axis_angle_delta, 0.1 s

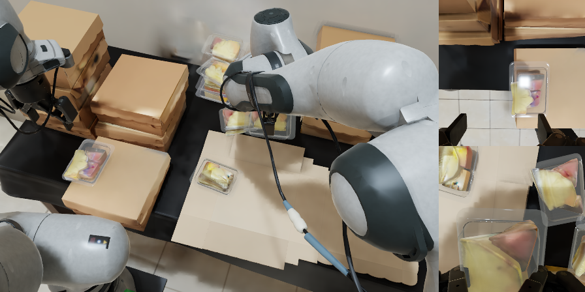R 511 36 156, 1 -10 -99, 99 17 0, 64. L 287 528 255, -2 -1 -100, 1 -100 1, 89. Camera -98 -5 954, 53 16 -83, 29 -96 0

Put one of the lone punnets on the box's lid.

right position: -5.9 6.5 2.5; rotation: 0.00 0.29 -0.96 2.1; gripper: 2.3
left position: 0.2 5.2 4.1; rotation: 0.31 0.95 0.03 1.6; gripper: 8.9
